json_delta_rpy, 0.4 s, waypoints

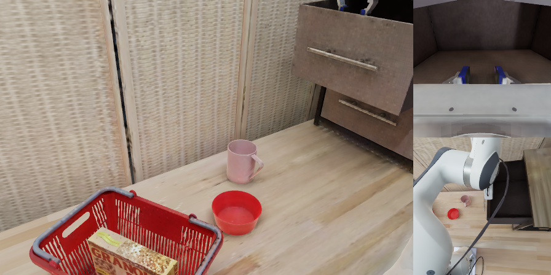R 413 -227 426, 0 -1 -100, -100 0 0, 43. Camera -77 514 566, 72 -47 -51, -55 -84 1

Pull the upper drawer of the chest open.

{"arm": {"position": {"x": -0.4, "y": 10.5, "z": 1.9}, "rotation": {"roll": -0.1, "pitch": 0.0, "yaw": -0.2}, "grip": 0.52}}
